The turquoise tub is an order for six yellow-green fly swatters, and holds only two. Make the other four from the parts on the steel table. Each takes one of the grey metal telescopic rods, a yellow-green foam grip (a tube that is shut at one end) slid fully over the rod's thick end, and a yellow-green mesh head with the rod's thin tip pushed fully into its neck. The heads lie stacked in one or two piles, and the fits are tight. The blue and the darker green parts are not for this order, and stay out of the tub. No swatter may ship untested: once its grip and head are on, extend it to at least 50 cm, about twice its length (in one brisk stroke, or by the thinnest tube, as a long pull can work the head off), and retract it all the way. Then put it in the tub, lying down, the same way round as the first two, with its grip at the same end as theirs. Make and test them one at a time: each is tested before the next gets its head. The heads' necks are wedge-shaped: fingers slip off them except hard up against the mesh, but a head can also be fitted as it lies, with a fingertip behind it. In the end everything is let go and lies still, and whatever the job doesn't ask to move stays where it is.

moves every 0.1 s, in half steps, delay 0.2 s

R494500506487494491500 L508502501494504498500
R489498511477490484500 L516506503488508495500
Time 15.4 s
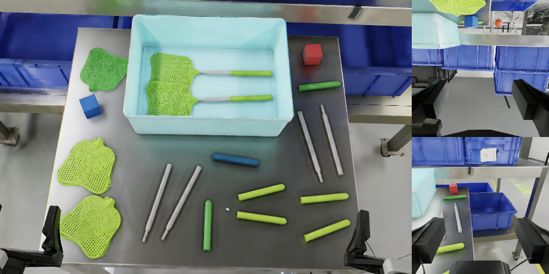C566 R585678295516513598401502516086 L432677299509514599400502509086

R483494515468486476492 L520508505483510493495
R483488519466482472492 L526500506483512493495
R481490521466480470492 L528490506485512493494
R479492521468478470500 L528488506485512493500
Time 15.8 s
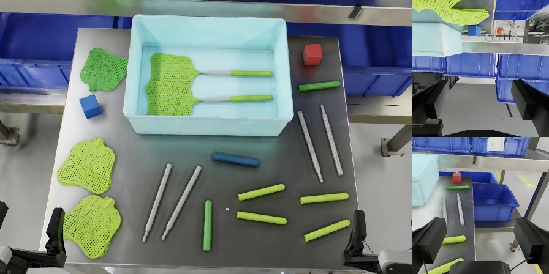C566 R583679296511524596401509509081 L433681299512522597401504511083

R479494521468476470494 L528488506483512491495
R480494523468476470500 L530490506483512491500
R478496524470474470494 L530490506481512491495
R478498524470472472500 L531492508482510493500
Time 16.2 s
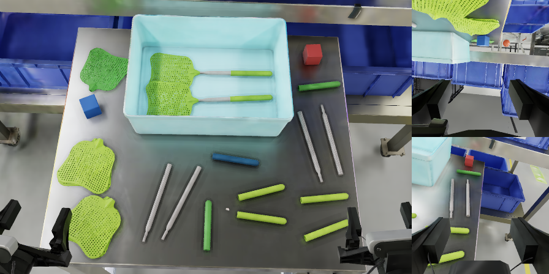C566 R579679299504541591403523494072 L437682300518531593402508517077

R474500524470470474494 L531492508482510493495
R471502522470470476500 L533492508482510495500
R471504522472468478495 L533494508482510495495
R471506522472468478500 L535494508482510495500
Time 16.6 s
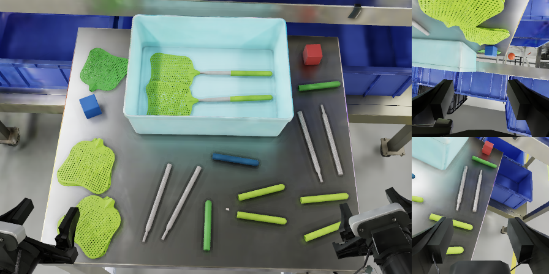C566 R574680303497556583410535473065 L441684300524542588403512521071

R465506520472466478494 L536496506482508497494
R463508519473466480500 L536496506480508497500
R463510517473466480494 L537498508480506499494
R465514516473464480500 L537500508480506503500
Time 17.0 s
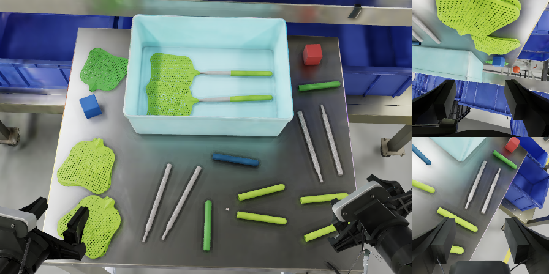C566 R568681307490570570423539450057 L447686301530553580405517524064

R463516515473462482495 L537502508482506505494
R461514511475462484500 L537502508482504505500
R456516507475460486495 L537504510482504507494
R456518505473460486500 L537504510483504509495
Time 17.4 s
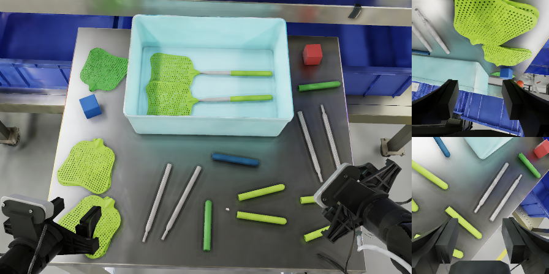C566 R564685311486580558438539432052 L452688301532561572405519525057

R456520501473460486494 L539508507483504511493
R456520497473458488500 L541510507483504513495
R455520493473458490495 L542512505483502515492
R453522491473458490500 L544514505485502517494
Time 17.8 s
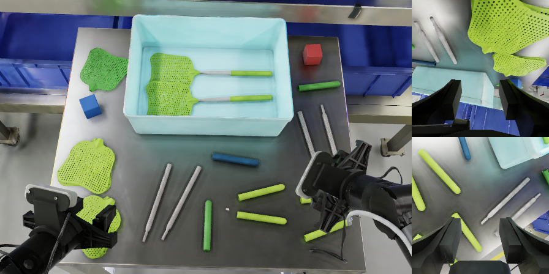C566 R556689315482589543460533415044 L460692302532571563405519526048

R453522487473456492495 L544516505487502519492
R453522485471456492500 L544516505489500521494
R452522479472454494494 L544518503494500522492
R454520477472456494500 L540516503495500522494
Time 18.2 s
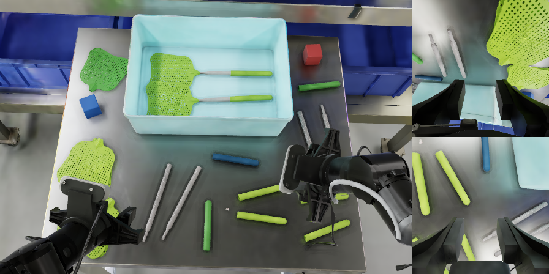C566 R550693317480593530479526406039 L468696302528579555405515527040

R468510472478468497500 L522506505501498518500
R472506468478472497500 L512500505503498516500
R472504466478472499500 L506498506505496516500
R472504466478470499500 L506496506505496516500
